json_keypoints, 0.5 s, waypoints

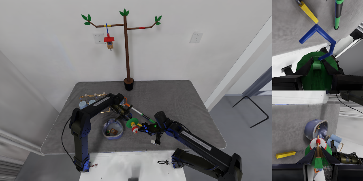R 162 -64 190, 15 80 -59, 1 59 81, 9. L 255 -3 147, -39 -66 -64, 40 -75 53, 16. Camera -125 -22 880, 68 -3 -73, -4 -100 1
{"right": {"points": [143.8, -159.8, 260.1, 162.2, -72.9, 178.1, 162.5, -55.7, 201.6]}, "left": {"points": [301.7, 75.9, 224.8, 262.7, -16.8, 156.9, 248.2, 10.1, 138.0]}}

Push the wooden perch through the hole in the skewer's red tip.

{"right": {"points": [139.7, -151.3, 254.1, 157.9, -61.6, 175.8, 158.2, -49.8, 192.0]}, "left": {"points": [301.8, 75.7, 224.8, 259.6, -11.2, 152.9, 251.5, 3.8, 142.4]}}
